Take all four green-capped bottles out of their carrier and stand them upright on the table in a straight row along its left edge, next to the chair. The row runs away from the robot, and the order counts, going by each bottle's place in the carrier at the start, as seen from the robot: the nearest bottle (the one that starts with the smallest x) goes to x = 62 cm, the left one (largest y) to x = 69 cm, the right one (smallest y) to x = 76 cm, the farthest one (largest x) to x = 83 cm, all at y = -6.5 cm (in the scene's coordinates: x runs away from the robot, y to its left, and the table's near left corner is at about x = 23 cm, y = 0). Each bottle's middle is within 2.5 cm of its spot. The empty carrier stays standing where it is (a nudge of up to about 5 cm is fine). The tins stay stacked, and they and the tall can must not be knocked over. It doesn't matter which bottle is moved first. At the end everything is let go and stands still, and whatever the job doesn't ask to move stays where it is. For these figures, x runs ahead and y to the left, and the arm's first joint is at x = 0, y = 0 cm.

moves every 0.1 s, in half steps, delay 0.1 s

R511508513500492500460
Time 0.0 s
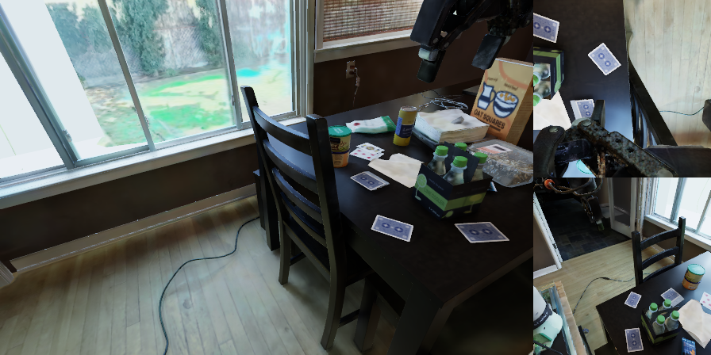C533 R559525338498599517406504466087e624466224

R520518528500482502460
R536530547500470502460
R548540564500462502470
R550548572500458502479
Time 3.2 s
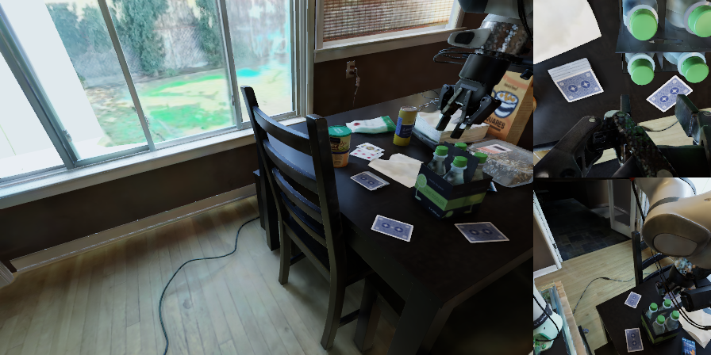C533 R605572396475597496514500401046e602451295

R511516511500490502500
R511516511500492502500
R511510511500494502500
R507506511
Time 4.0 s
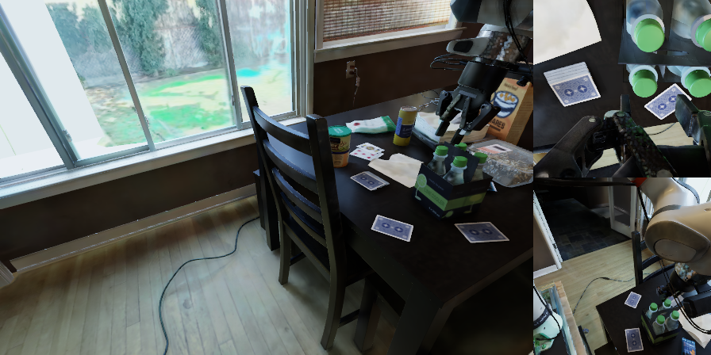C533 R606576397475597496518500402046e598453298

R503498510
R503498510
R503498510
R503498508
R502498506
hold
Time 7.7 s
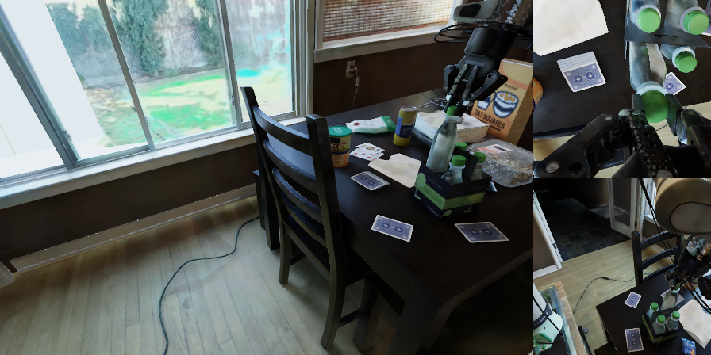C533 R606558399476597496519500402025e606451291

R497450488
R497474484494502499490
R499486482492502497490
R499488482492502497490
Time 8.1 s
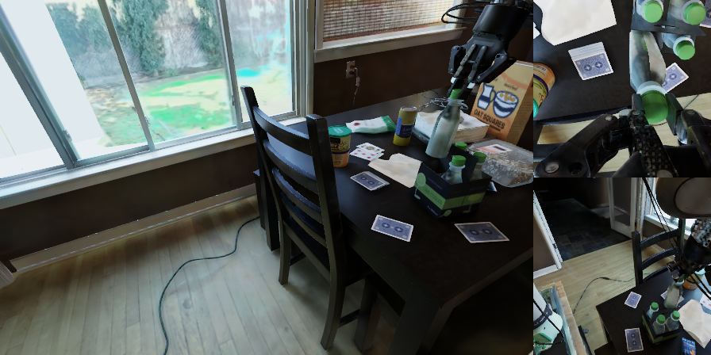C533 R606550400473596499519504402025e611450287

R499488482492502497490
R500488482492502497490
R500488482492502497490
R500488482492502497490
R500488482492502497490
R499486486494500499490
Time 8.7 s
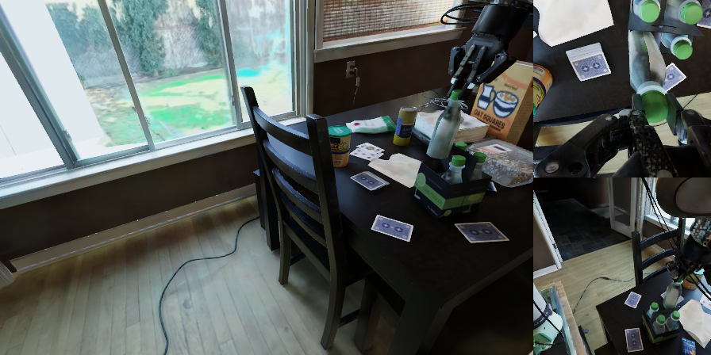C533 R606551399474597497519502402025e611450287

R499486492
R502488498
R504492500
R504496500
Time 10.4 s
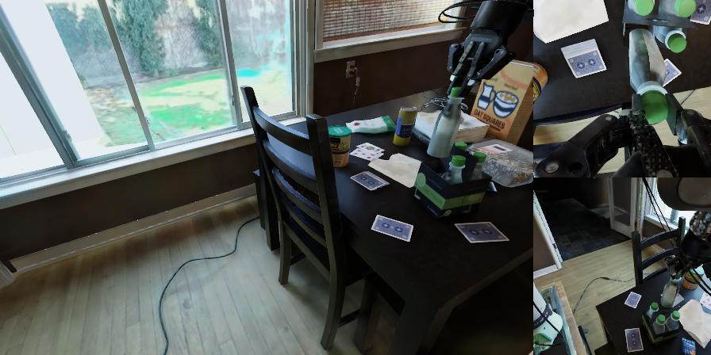C533 R603548398475597495519500402025e611450287

R406506546500522500490
R404510552502526498490
R434514546502522498490
R438516545502522498490
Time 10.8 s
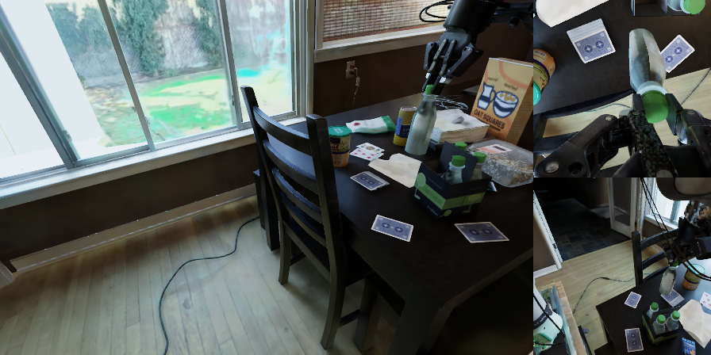C533 R590547402474596496511499401025e608450288

R436514548502526498490
R424512552504530500490
R412512553504532500490
R408514554504532500490
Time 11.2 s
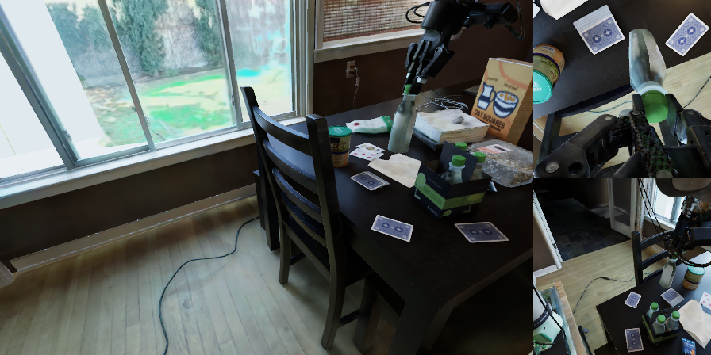C533 R580547406474597499499498400025e603450291

R410516556504532500490
R413518559504532498490
R415520561504532498490
R417522567504532498490
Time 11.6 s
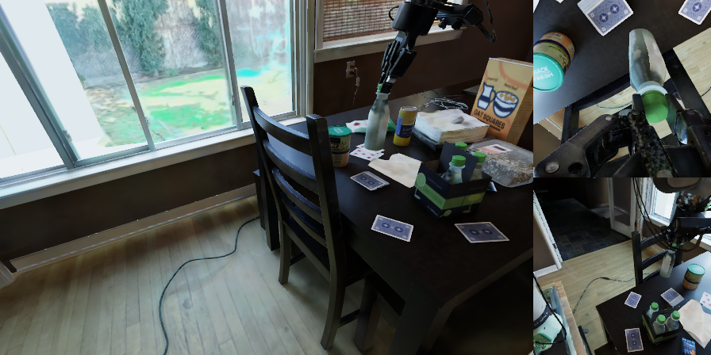C533 R566547410474597503485499401025e597451293

R420526573504532500490
R424532579504532500490
R429538584504534500490
R433542590504534498490
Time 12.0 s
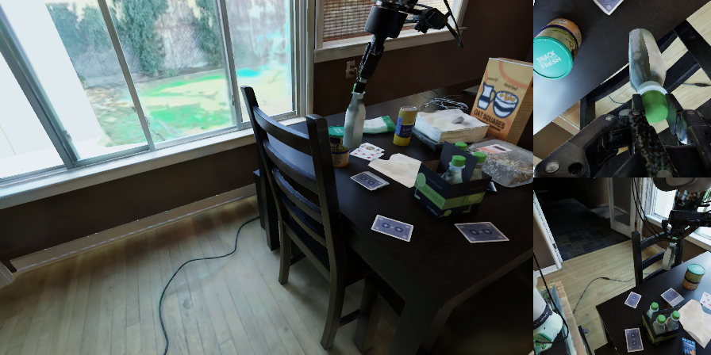C533 R554547417474596507471499404025e590454298

R438546594502534498490
R444550601502532498490
R449554607502532500490
R457558610502532500490
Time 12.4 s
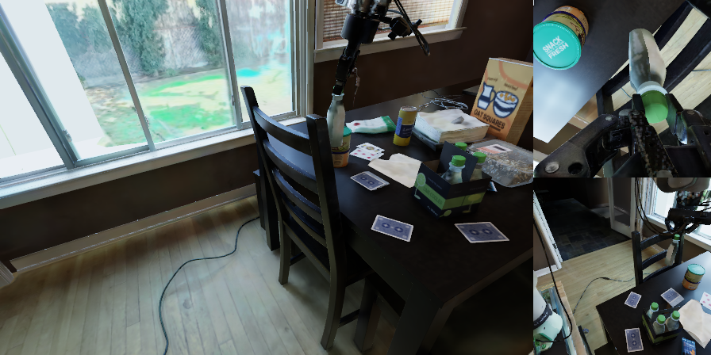C533 R543550425476597510457499410025e580459304

R463562611502532500490
R463562611502532500490
R463562611502532500490
R461564610500532500490
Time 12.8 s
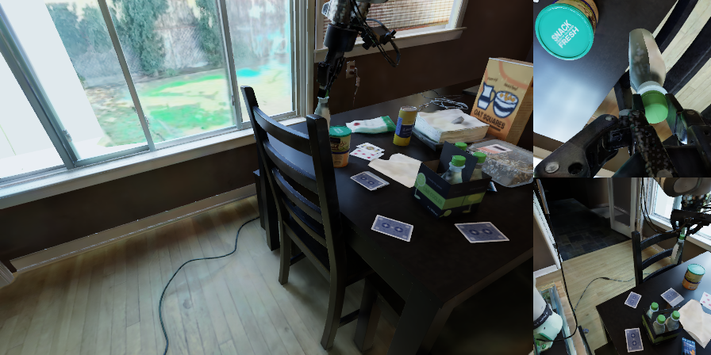C533 R536555437478597514444499417025e572467312

R461566608500532500490
R462572603498524502490
R464576599496518502490
R468584595496510502490
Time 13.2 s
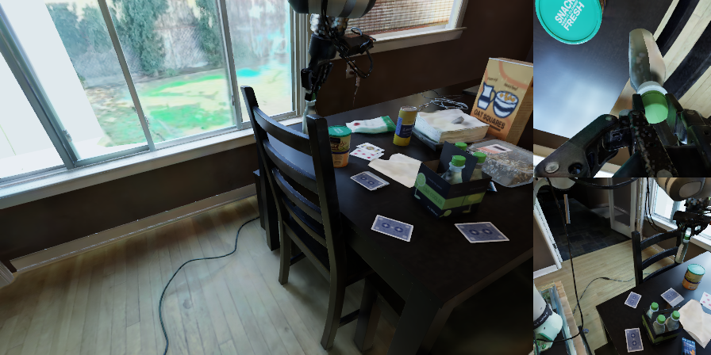C533 R529560448481597517434500425025e566477321

R472590593498506502490
R484576574
R491580563
R496578550499504506490
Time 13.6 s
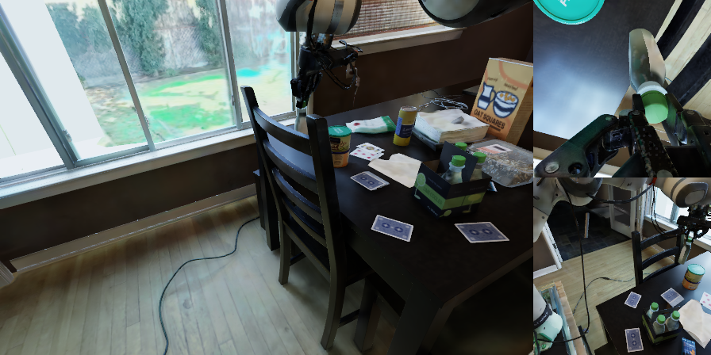C533 R524568457482597517432501426025e564489329

R498576544499504506490
R503564538499504506490
R507560534500504506490
R508556529500504506490
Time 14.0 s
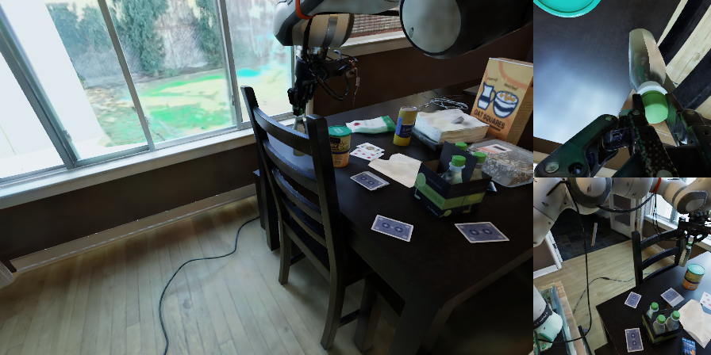C533 R522575460483597517432500426025e563496333

R510552527503504508490
R512550527503504508490
R512550527503504508490
R514546527503504508490
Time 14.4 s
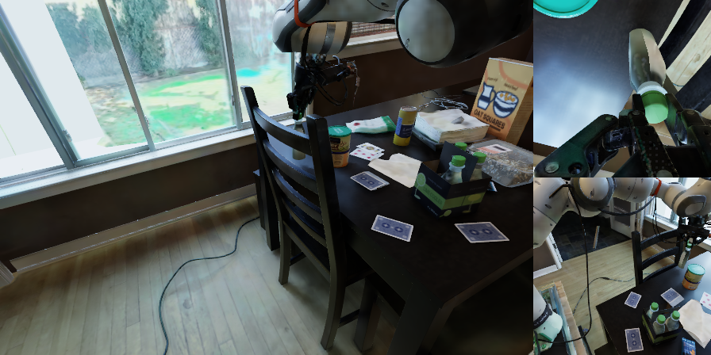C533 R521579460483597516432500426025e563498334

R516546523502504506490
R518544521
R518542519502502504490
R518540519
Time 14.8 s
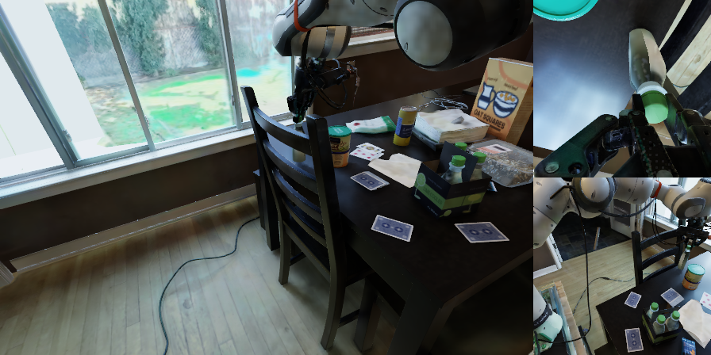C533 R521581460483597516432500426025e563499335

R518536519
R518534521504502504490
R518532521504502504490
R515530517
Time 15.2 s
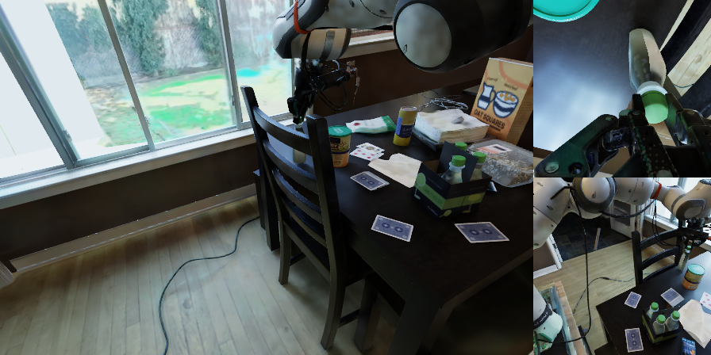C533 R522582461483597516432501427025e563499335

R513526513
R511522511
R511520511
R511518509
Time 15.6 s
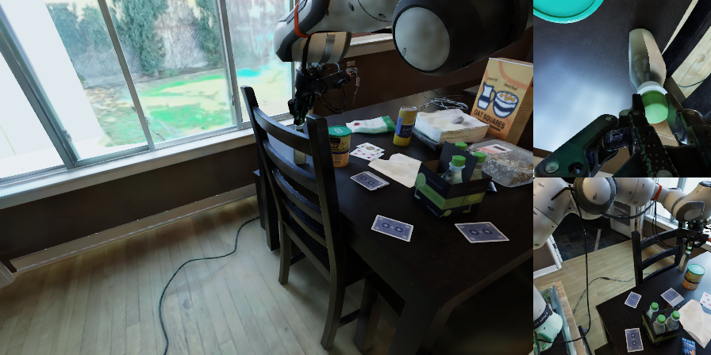C533 R522584461483597517432501427025e563500335

R509514507
R507512507
R506510505
R504508504
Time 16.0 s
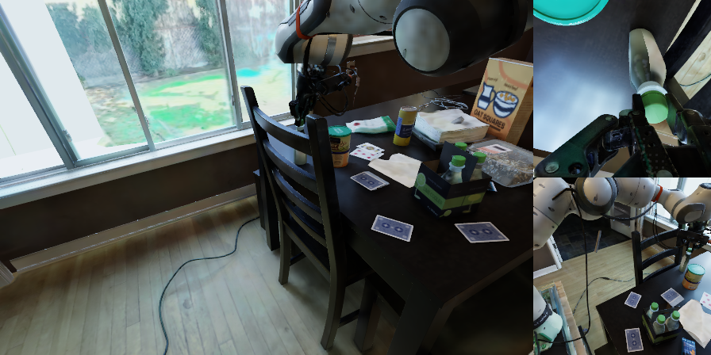C533 R523585462482597518431501427025e563500336

R502506502
hold
hold
hold
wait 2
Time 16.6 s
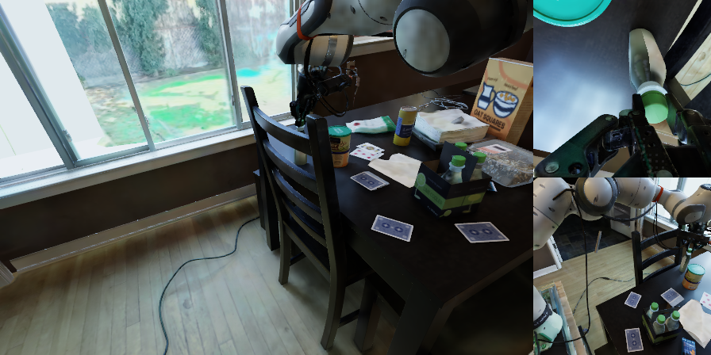C533 R523585462482597518431500427025e563501336

hold
R500502502500500502530
R500502500500500502530
R500498500500500500530
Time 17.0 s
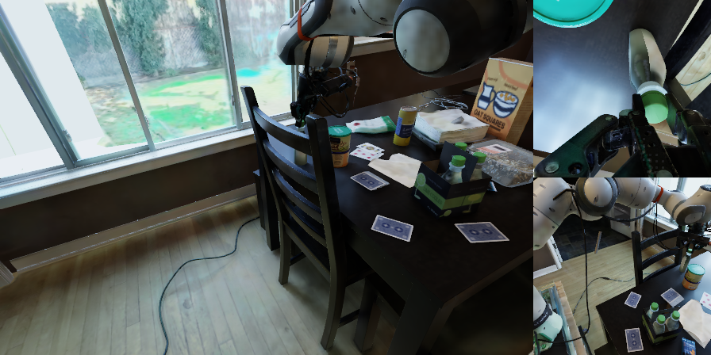C533 R524586463481597518432500427028e563501336

R500496498498500500522
R500478496498500500513
R500460496498500500505
R507428489498494498500
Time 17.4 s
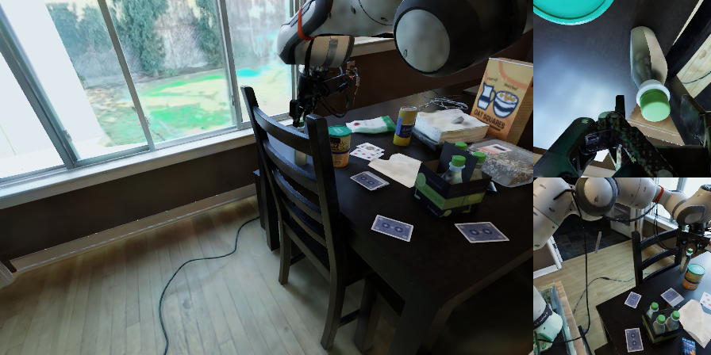C533 R523585463481596519432500427054e564500336

R517402483496490498500
R541408462494484497500
R564424447494480495500
R583456431494476495500
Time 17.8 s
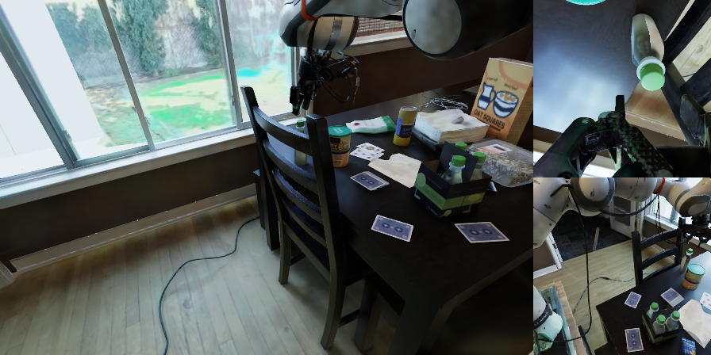C533 R524573464478596520435501424054e566495335

R593482418493476493500
R595498410493476493492
R593504408496476494492
R589506406496474494493
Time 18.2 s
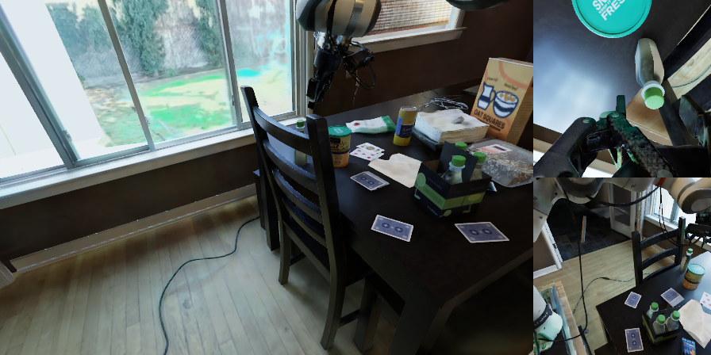C533 R537569458478596517444502417049e570485330

R586504404496474496500
R585502407496474496500
R585500409496474498500
R587500410496474498500
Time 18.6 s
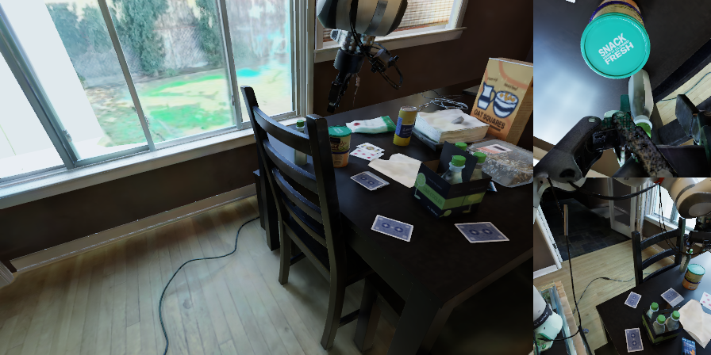C533 R549570450477596514455503411046e574476325

R587500412496476498500
R585500413496476498500
R583500415496476498500
R581500415496474500500
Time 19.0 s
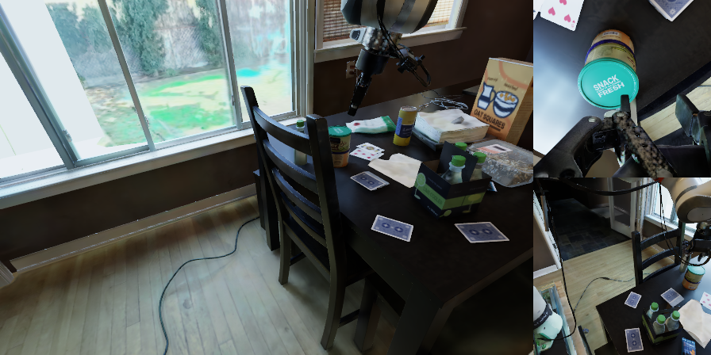C533 R562570441476596511466502406046e580469321

R579500415498474500500
R579502415498474498500
R579500415496474498500
R577500415496474498500
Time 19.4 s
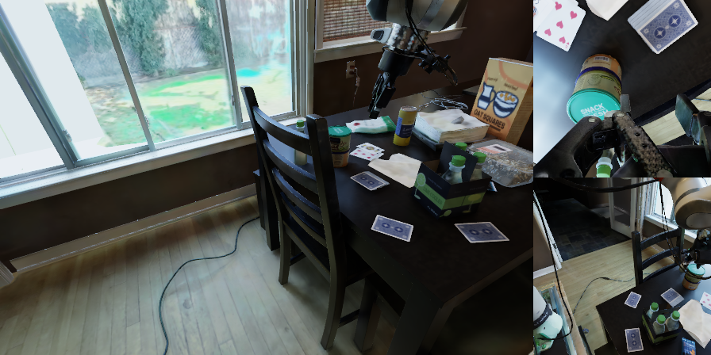C533 R574571433475596508477502403046e586464317

R577500415496476498500
R579500413494474500500
R579500411494474500500
R579498409494474500500
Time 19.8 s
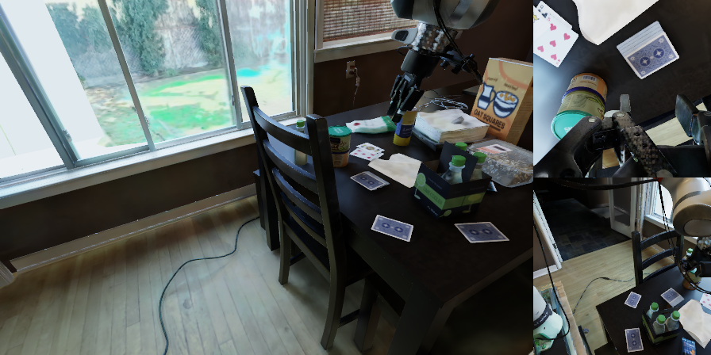C533 R586571426475597506489503401046e592460313

R577498407492474501500
R575496407492474501500
R575496407492474501500
R577498409492474501500
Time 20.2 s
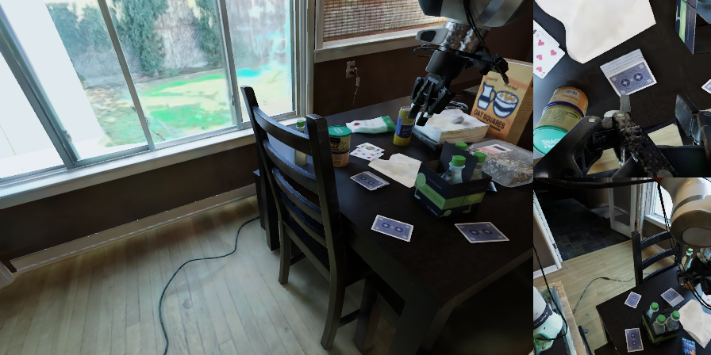C533 R598572418474597503501503400046e597458309

R573498412492476501500
R552498427492482501500
R543498432492484501500
R535498439492484501500
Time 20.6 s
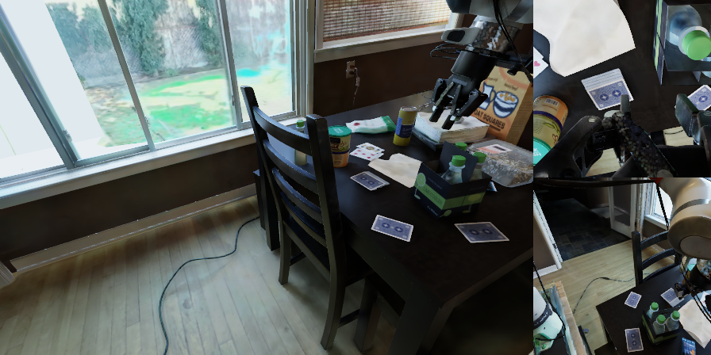C533 R609572410474597500511503401046e601456305

R531500441492484501500
R529500443492488501500
R526498448492490501500
R522498452492494501500
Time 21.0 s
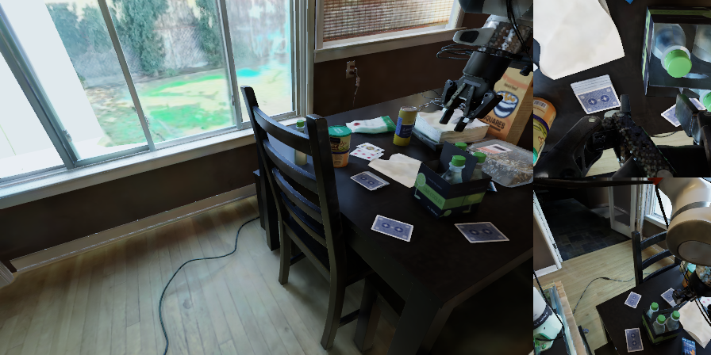C533 R614572407475597499517503402046e602455304

R518498456492496501500
R517500458492498501500
R519502458492498501500
R519502460492498501500
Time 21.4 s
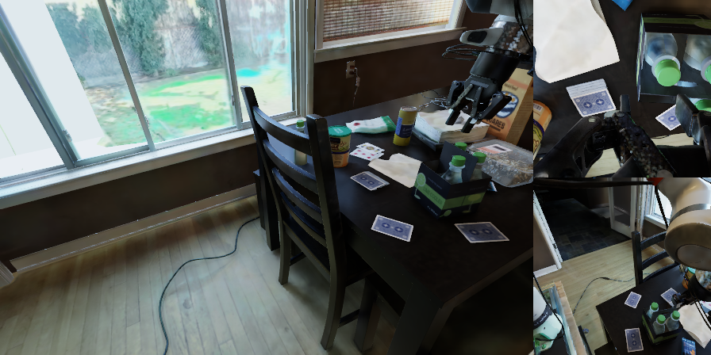C533 R616573405475597499518503402046e603455303

R515502463492498501500
R509500465492498501500
R505498467492498501500
R501498468492498501500
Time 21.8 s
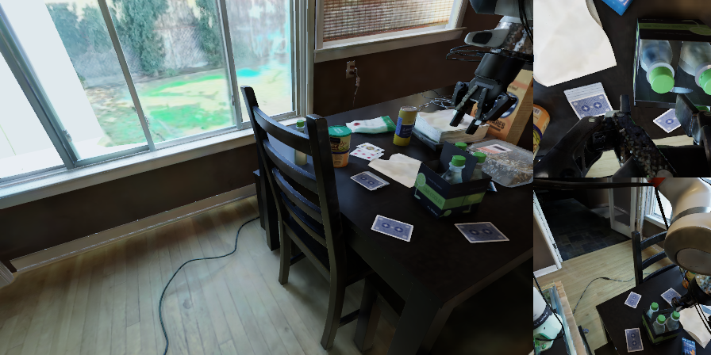C533 R618573404475597498518503402046e603455303

R501498468492498501500
R501498468492498501500
R501498468492498501500
R501498468492498501500
R502496472494500500500
R500496480
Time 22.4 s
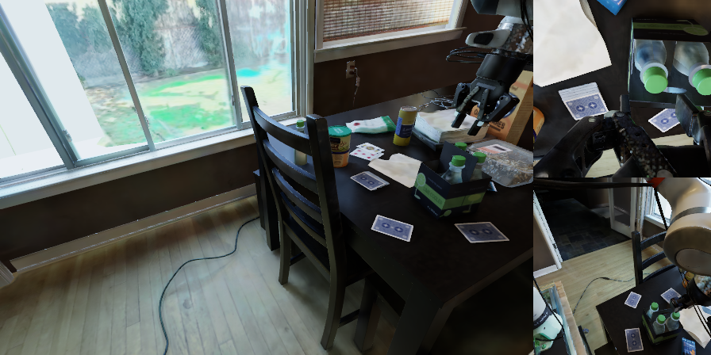C533 R619574402475597496519501402046e604454303

R497496490
R496498494
R496498496
hold
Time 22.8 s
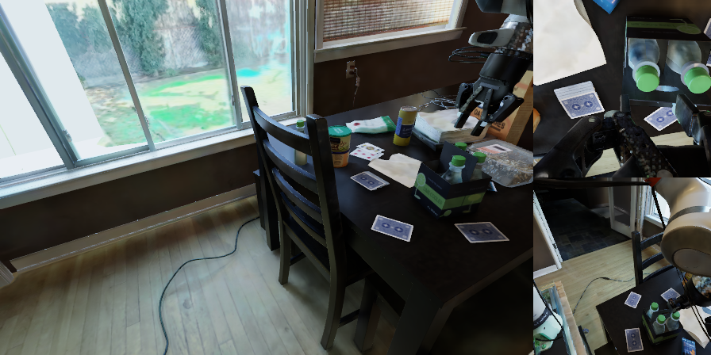C533 R619573400474597496519501402046e604454302

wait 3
R497522506500504500500
R497546512502506502500
R497564514502508502500
R500578518504508500500
R501576518504504500500
R504566520
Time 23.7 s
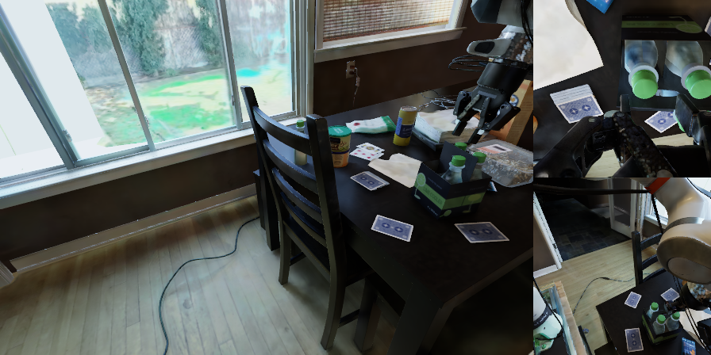C533 R618579399473596495516500401046e603455303

R506546520506500500460
R508530521506500500460
R507498513506500500460
R508472505504500500466
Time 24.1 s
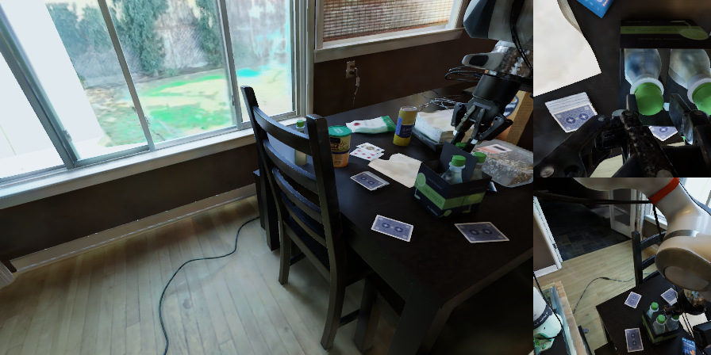C533 R618584399474596495516499401030e602456306

R508430503500500498474
R506392501498502496475
R505356508498502498475
R503336514
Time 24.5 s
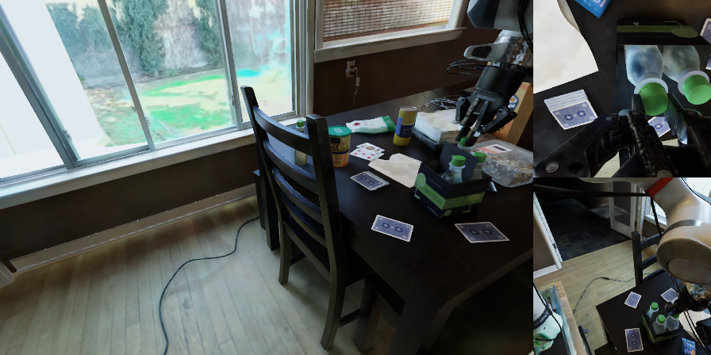C533 R619577398476597493517497401025e604454302

R503332514502504500490
R503336510
R503348508
R501356508
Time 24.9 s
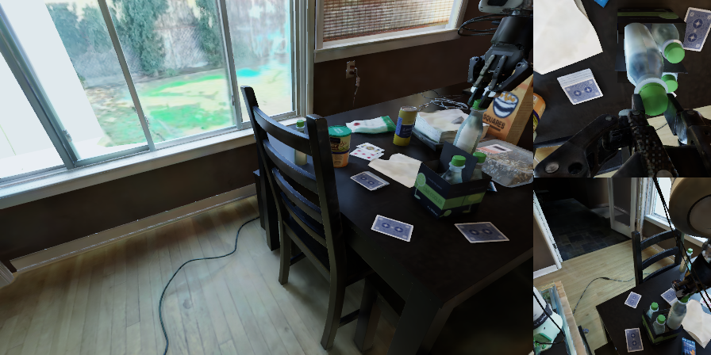C533 R619553399476597494516498401025e607451292

R499394514502502500490
R498426520504500502490
R498462520
R498484518
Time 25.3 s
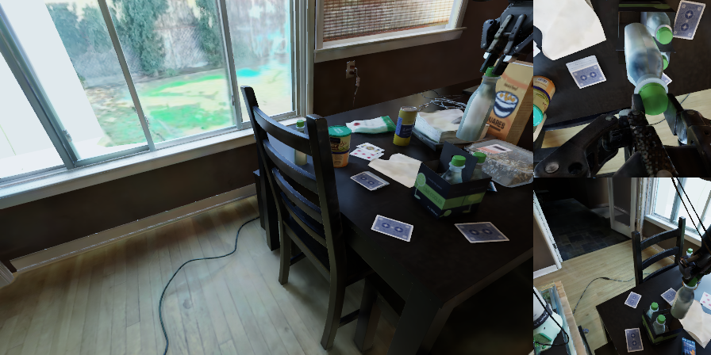C533 R619538399475597495515499401025e609450287

R499494516
R499494516
R499494516
R499496516
R499496516
R499498514
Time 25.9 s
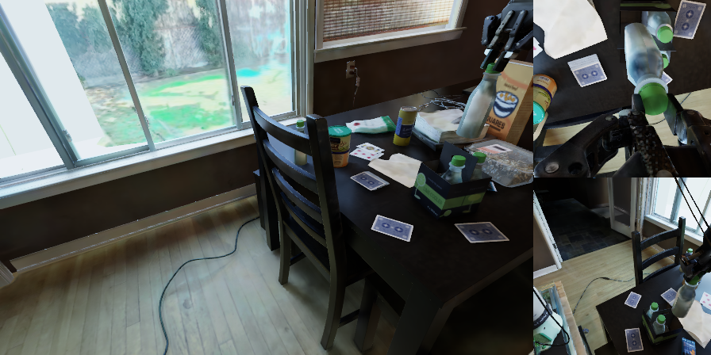C533 R619536399475597496516500401025e609450287

R497498512
R497500512
R497500512
R497500512
R499500512
R499500512
R499500512
R497500510
